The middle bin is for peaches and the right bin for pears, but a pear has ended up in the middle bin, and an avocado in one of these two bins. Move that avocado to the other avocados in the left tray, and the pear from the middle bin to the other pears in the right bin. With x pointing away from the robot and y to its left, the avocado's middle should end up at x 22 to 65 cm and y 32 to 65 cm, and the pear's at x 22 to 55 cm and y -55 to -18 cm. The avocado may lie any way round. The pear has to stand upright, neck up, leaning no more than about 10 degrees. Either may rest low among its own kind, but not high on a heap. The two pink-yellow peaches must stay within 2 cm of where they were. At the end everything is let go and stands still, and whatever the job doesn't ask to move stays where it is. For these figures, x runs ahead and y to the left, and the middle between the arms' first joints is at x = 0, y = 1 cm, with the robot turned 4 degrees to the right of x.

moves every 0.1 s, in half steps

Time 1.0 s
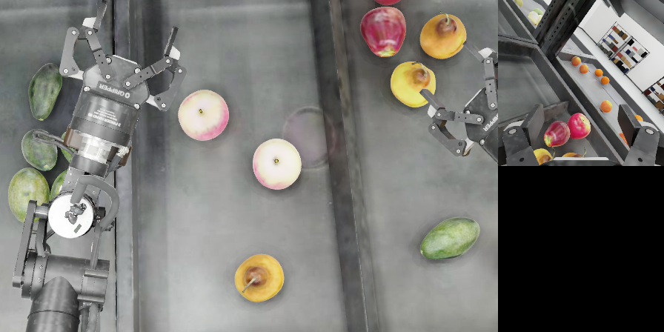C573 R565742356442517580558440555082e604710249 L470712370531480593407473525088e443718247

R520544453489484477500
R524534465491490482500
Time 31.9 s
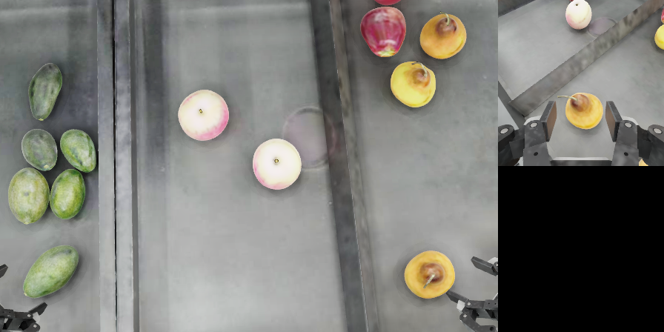C573 R577777290444567549567502575058e632690223 L422791293540579546425500566080e398685229

hold
hold
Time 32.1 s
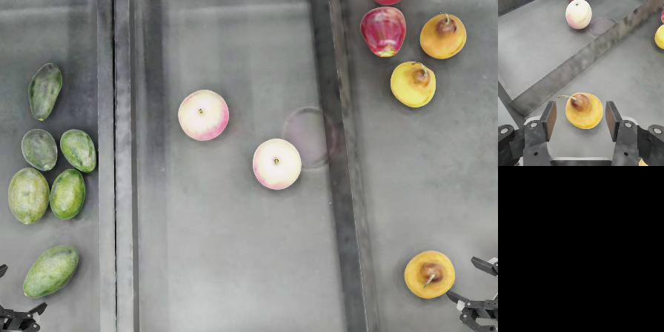C573 R577777290444567549567502575058e632690223 L422791293540579546425500566080e398685229

hold
hold
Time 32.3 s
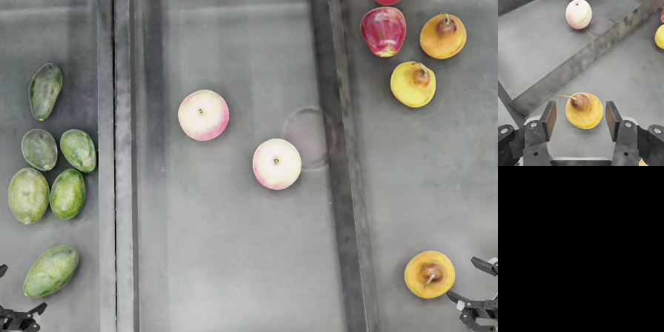C573 R577777290444567549567502575058e632690223 L422791293540579546425500566080e398685229

hold
hold
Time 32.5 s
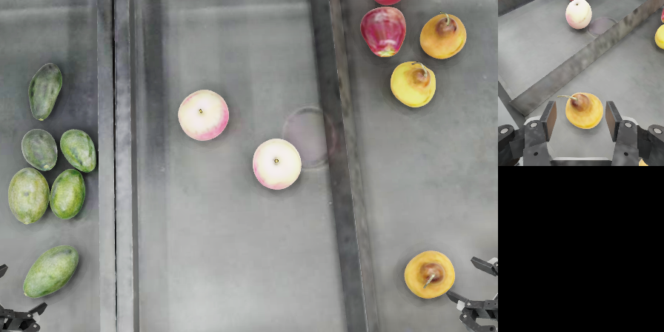C573 R577777290444567549567502575058e632690223 L422791293540579546425500566080e398685229

hold
hold
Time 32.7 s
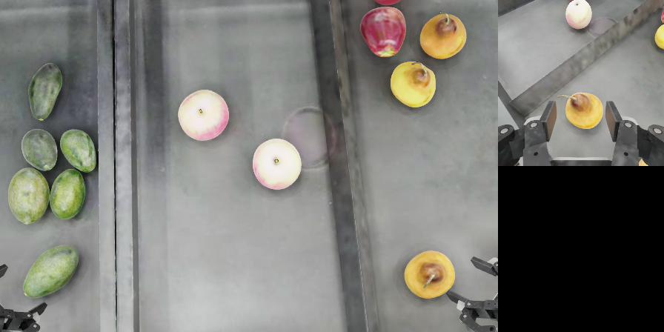C573 R577777290444567549567502575058e632690223 L422791293540579546425500566080e398685229

done
